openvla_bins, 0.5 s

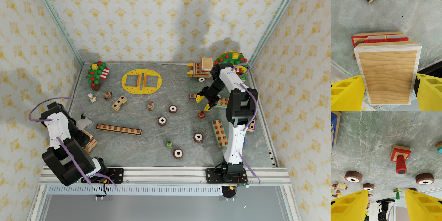R 202 -31 1010, -42 66 62, 61 71 -35, 50. L -420 142 897, 1 51 86, 84 46 -28, 63. Camera 954, 1 -49 -87

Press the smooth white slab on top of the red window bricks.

128 128 128 128 128 128 137 128 128 128 128 128 128 61
